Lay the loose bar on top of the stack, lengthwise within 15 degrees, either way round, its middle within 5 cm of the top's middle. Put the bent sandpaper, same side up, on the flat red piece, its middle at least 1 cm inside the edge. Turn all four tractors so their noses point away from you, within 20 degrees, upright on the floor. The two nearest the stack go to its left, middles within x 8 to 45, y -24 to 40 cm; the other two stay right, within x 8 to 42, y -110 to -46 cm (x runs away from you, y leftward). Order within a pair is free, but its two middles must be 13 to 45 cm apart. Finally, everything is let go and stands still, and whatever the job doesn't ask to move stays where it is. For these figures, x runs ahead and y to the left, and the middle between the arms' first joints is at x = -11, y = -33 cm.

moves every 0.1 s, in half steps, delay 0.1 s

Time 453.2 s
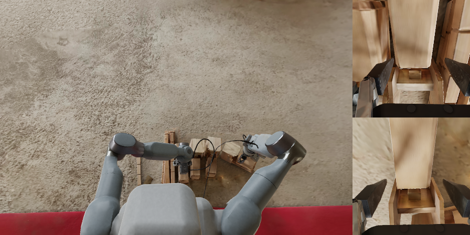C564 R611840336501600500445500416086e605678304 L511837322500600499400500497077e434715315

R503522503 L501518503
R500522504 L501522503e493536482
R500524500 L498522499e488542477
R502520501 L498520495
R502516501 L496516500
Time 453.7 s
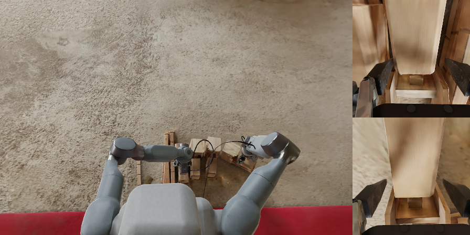C564 R611845337501600500445500416086e603684306 L512842322500600499400500497077e433722312

R501514503 L497516503
R501516503 L497516503e494528484
R501516503 L495518502e491532481
R502510501 L496512498
R502504501 L496504500
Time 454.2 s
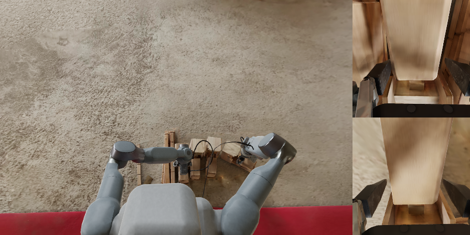C564 R611849337501600500445501416086e602687306 L512845322500600499400500497077e433726309

L495502502
L495502502
L495502502
L495502502
L495502502
L497502503
L497500501
L497500501
R500500500500500500460 L497500501502500501460
R500500500500500500460 L497500501502500501460
R500500500500500500460 L496502500500500500460
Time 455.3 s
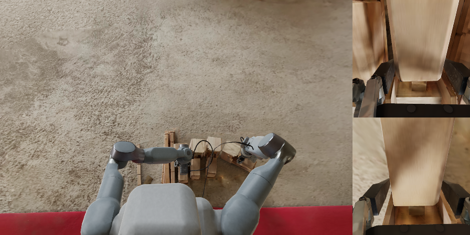C564 R611849336501600499445500416060e602688306 L512845322500600500400500497063e433727309

R503498503502500501460 L496502500500500500460e490516489
R503498503502500501460 L496502500500500500460e489520486
R503500503501500498460 L496500498500500500460
R503490503 L496484500
R503480503 L497466501
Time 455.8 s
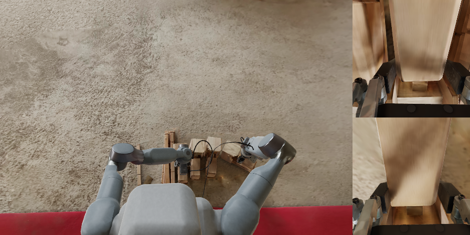C564 R611849336501600500445500416059e602686306 L511845322500600499400500497063e430728308

R502456505 L504424500e477484507
R503438503 L512388503e469470515
R500434504 L516380507
R498438504 L518386508
R497464501 L521430503
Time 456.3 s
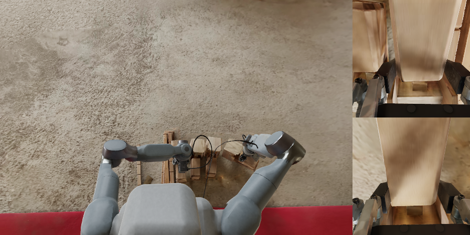C564 R611836337501600500445501416059e605677304 L508823322498600499400498496063e425723310

R499486502 L522470501
L514490498
L514492498
L512492499
L509494500
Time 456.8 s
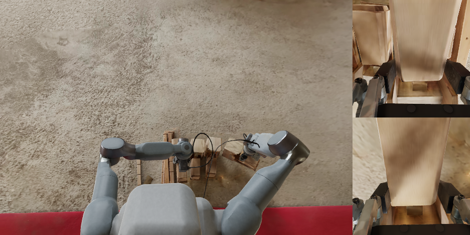C564 R611835337501600500445501416059e606674303 L510820322499600499400499497063e424720311

L506496501
L504498502
hold
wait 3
R524502495 L488478501
R550502491 L476456505
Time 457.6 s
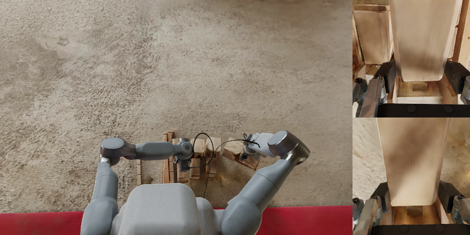C564 R612834337500600500446500416059e606674302 L510818322500600499400500497063e422718312

R552504492500514500490 L455454513
R535504496500526500490 L443462516e449442512
R511502500502538501490 L433476514e448438510
R500500504502550501490 L430482520
R497500503500562500490 L426490513
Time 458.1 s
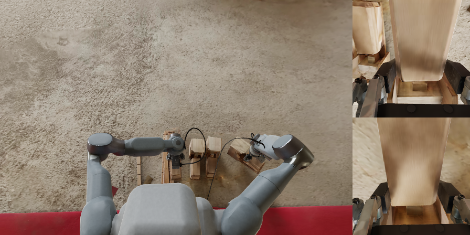C564 R620835335501600500428501431059e610676299 L499810325501600500400501497063e412709313

R497502503500570500490 L429492512
R498502504502572501490 L429494512499486502490e448464488
R498502504502574501490 L431496513499472502490e450466485
R498500504500574500490 L427498516501466503490
R497500503500572500490 L428500514500462500490
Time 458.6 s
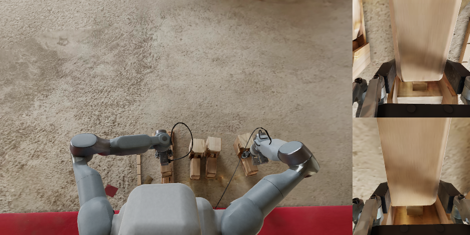C564 R620835336501600499400501491059e615679293 L481808329500600499401500484063e398702309

R498500504502572501490 L432500511500460500490
R499502502500574500490 L433502512500460500490
R499502502500564500490 L434504510500460500490
R498500504500554500490 L432504511500460500490e456486470
R506500501500546500490 L433504512500460500490e461484470
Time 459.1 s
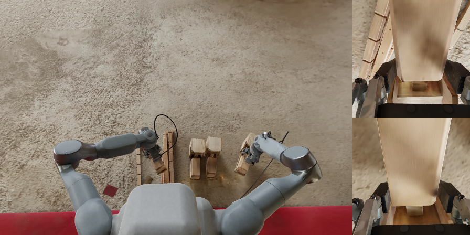C564 R620835336500600499418501557059e618682288 L462808334501600499416500446063e384701299

R511502500500540500490e511514481 L430504515499460502490
R515504500501540498490e511514479 L428506514499460502490
R515504500503540499490 L430508515500460500490
R513502499500540500490 L431510513500460500490
R519502497500540500490 L428512514500460500490
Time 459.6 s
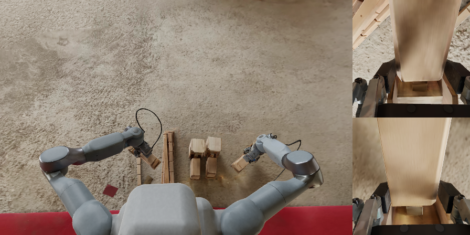C564 R623835336500600499444501583059e621684284 L444810338500600500441500420063e375699291

R520504500500540500490 L430514515500460500490
R519504497500540500490 L428516514499458502490
R519504497501540498490 L429516512499458502490
R519504497500540500490 L428518514500460500490
R519504497500540500490 L430522515500460500490
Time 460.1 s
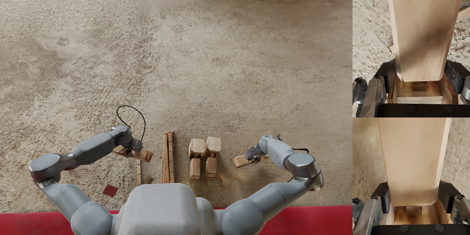C564 R627836335499600499478501598059e622686282 L427813341501600500473500404063e369700283

R521504498501540498490e507516484 L429524512499458502490
R519506495500540500490e508518482 L432528511499458502490
R517506496499540502490 L431530513499460502490e492524473
R518506499500540500490 L432534511499460502490e493526475
R519508497501540498490 L435538509500458500490
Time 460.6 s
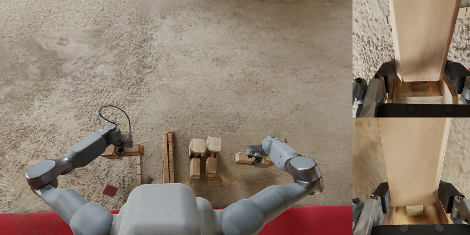C564 R632837334499600499515501599059e623689279 L411820345501600500510500400063e367704277

R517508496500540500490 L438546508499458502490
R517508496500540500490 L440550507499458502490
R519508497500540500490 L452548505499464502490
R518510495500540500490 L462544503497470501490
R519512495498540499490 L478526499498456499490
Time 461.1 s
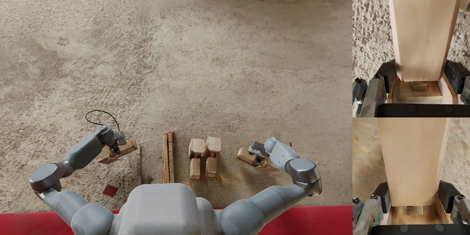C564 R635839333499600500546501589059e623692278 L400830347501600500540500408063e368708276

R517512496498540499490 L487508499500440500490
R515512500501540498490e501522487 L477498498499422506490e526372595
R513512499500540500490e502522486 L460496496498402510490e530388581
R510514498502540501490 L452496490495384511490e526416560
R514516498501540498490 L448496488493372512490e513450530
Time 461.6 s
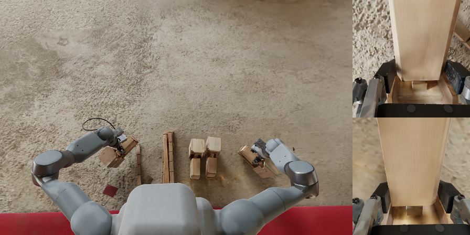C564 R639842333499600500575501566059e623696277 L404832348506600502575497434063e371696287

R509516495500540500490 L453496488493374512490e505474513
R510516498500540500490 L460498482492382509490e500488504
R507516499500536500490 L465520480490420507490
R505514498500532500490 L468538484491458505490
R503512497500526500490 L472542494497490503490e521508522
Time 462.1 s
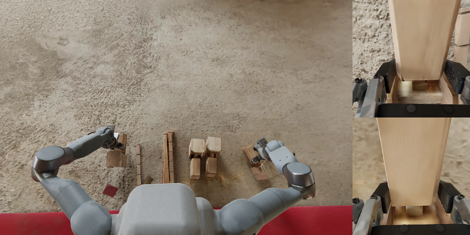C564 R641846332499600501593500536059e622700276 L398834346501600501600499498063e373692290

R503510497500520500490 L482534501e523498528
R503508499499516502490 L482526501
R503506499499512502490 L483522499
R503504499500510500490 L486520496
R501504498500510500490e495494511 L491518496e514496517
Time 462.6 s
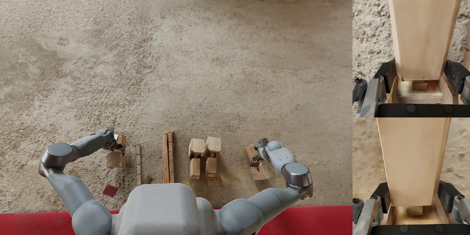C564 R641848332499600501598501521059e621702277 L396842346500600500600500500063e377695295

R498504499500510500490e495494515 L490518498e517494521
R503502499499508497490 L486516498
R504502500498508499490 L485514500
L488510497
L493506497e506496507
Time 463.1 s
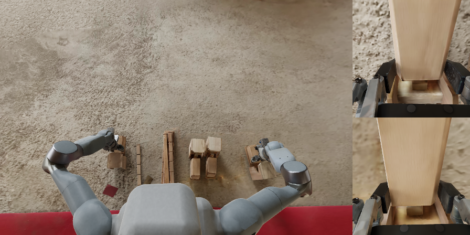C564 R641849331500600500599500514059e621702278 L396845347500600500600500501063e380696298

L493502497e504494506
L492500499
L492500499
L492500499
L494500499
L494500499
L496500498
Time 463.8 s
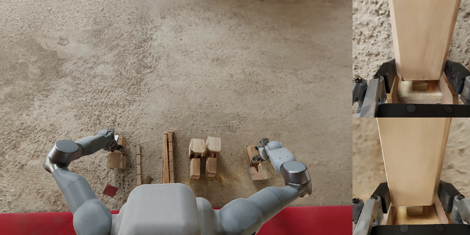C564 R641849331499600500599501514059e621702278 L395845346500600500600500501063e381695298

hold
hold
hold
hold
R500500500500500500525 L500500500500500500520
R500500500500500500525 L500500500501500498520
